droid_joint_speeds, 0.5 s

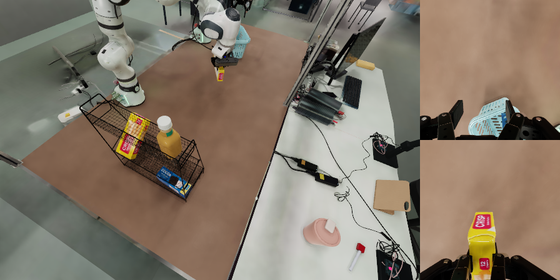R joints 15 9 8 -110 20 115 68, 501 -224 260, -18 29 -94, -82 -58 -2, 27. L joints -19 -2 -22 -100 3 99 39, 436 179 420, 4 2 -100, -98 -18 -5, 69. Camera 851 -1140 871, -21 53 -82, 89 46 7

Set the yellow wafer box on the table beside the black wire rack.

[-0.25, 0.08, -0.19, 0.07, -0.22, -0.23, -0.95, 1.00, 0.00, 0.00, 0.00, 0.00, 0.00, 0.00, 0.00, 0.24]
